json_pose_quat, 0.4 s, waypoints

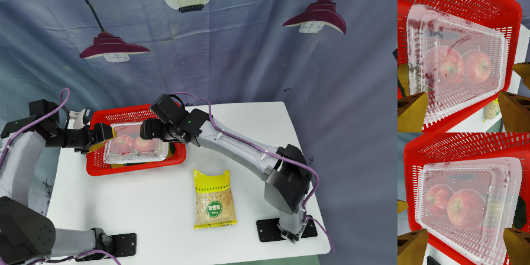R 336 107 159, 28 57 -77, 7 -82 -57, 76. L 330 276 162, 24 -59 -77, 8 -78 62, 73. Camera 32 -19 803, 42 -3 -91, -9 -100 -1
{"right": {"position": [0.336, 0.107, 0.159], "rotation": [0.304, -0.942, 0.009, -0.145], "gripper": 0.076}, "left": {"position": [0.330, 0.276, 0.162], "rotation": [0.323, 0.938, 0.077, 0.101], "gripper": 0.073}}

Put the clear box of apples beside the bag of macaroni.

{"right": {"position": [0.340, 0.112, 0.164], "rotation": [0.335, -0.931, 0.016, -0.143], "gripper": 0.070}, "left": {"position": [0.329, 0.277, 0.164], "rotation": [0.333, 0.935, 0.073, 0.095], "gripper": 0.068}}
